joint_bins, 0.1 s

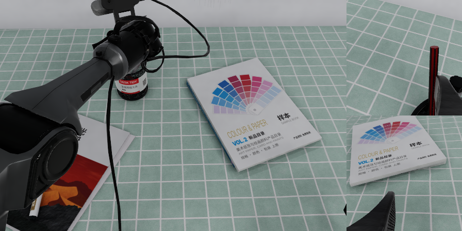R joints 5 1 1 9 21 -2, 161 -290 133, 92 11 -37, 8 -99 -10, 100. L joints -30 127 -115 55 48 -74, 581 137 140, 77 27 -58, 33 -94 0, 22. Camera 17 39 569, 61 -2 -79, -4 -100 0

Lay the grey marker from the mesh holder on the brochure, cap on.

128 128 128 128 128 128 255 128 128 128 128 128 128 46
